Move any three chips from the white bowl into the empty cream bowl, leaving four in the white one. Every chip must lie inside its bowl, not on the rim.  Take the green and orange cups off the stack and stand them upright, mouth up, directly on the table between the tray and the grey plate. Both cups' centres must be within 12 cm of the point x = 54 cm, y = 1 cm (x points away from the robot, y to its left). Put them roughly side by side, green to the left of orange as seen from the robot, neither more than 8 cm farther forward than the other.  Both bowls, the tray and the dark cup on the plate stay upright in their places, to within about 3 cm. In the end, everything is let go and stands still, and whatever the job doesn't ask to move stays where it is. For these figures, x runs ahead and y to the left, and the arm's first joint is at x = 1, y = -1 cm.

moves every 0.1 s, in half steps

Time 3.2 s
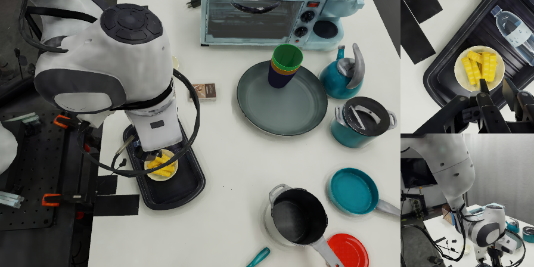C565 R476651310498600496543504590025e404496307

R496500500
R496500500
hold
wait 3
R500522500
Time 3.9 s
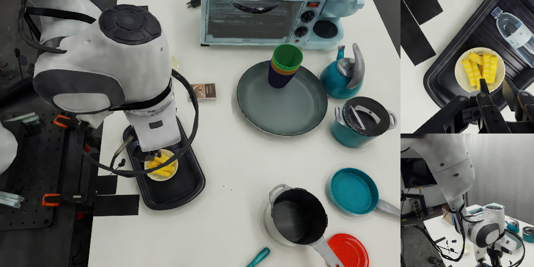C565 R475651310498600496543504590025e404496307

R500546500
R498564501
R500578500
R502574499
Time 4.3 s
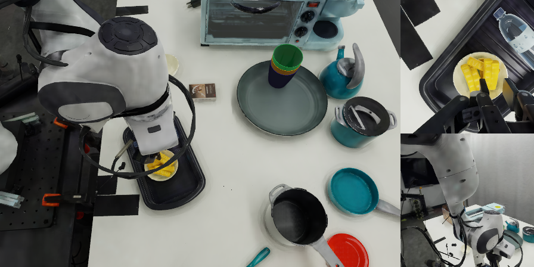C565 R474657310499600496542504591025e409498307

R504564500
R509544499
R513528499
R513516499
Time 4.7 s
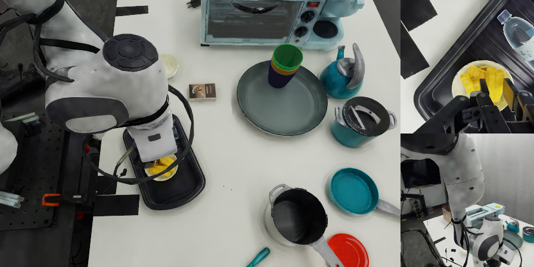C565 R474663310499600497543503590025e415501306

R513512499
R512510497
R511510498
R508510498
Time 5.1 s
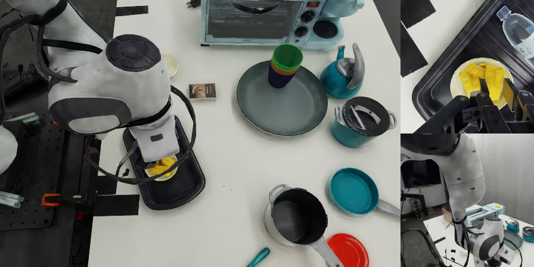C565 R475663310499600497543504590025e416502306

R506508499
R502512499
R500516500
R500514500
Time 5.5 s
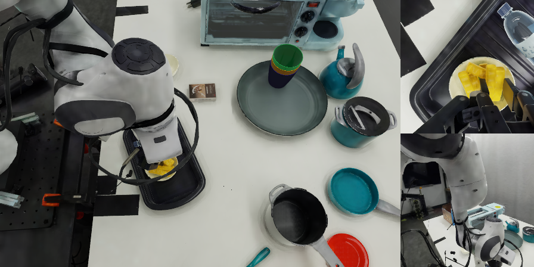C565 R475665310498600496543504590025e418503306

R500510500
R500506500
hold
hold
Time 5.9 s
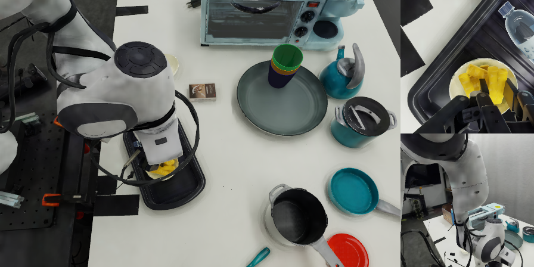C565 R475666310498600496543504590025e420504306

hold
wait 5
R496498500500500500476
R496498500500500500476
R496498500500500500478
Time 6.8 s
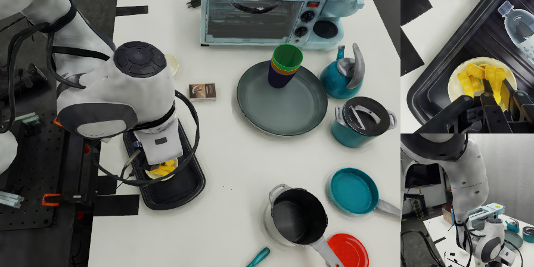C565 R475666310498600496543504590017e420504306

R497498499500500500483
R497498499500500500483
R497498499500500500483
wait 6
R493484500
R488470500
R488442500
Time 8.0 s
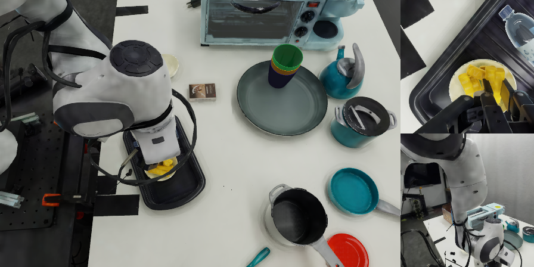C565 R474665310499600496543504590017e417503307

R490418499
R492406498
R492402498
R492428498
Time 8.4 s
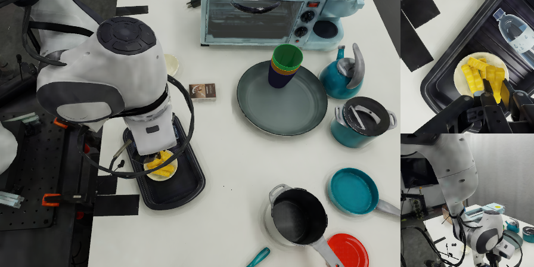C565 R474655310500600496544504590017e407498307

R493454500
R491478501
R494490501503496505490
R497496502503496505490
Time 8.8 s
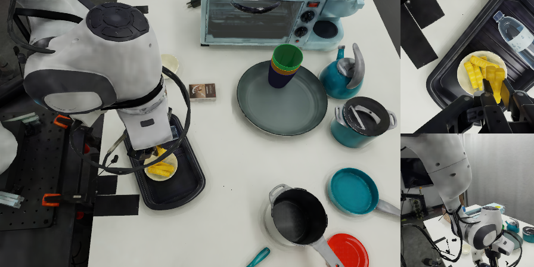C565 R473651310500600496544504590017e402496308

R499496503503496505490
R503494501
R505494501
R507494500
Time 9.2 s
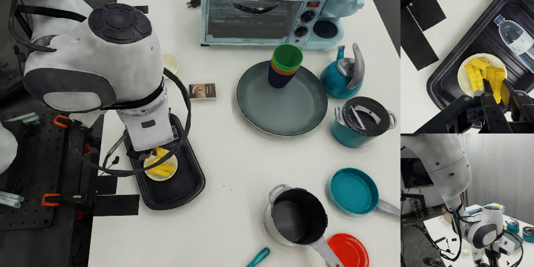C565 R473650310498600497542504591017e401495308

R507496500
hold
hold
hold
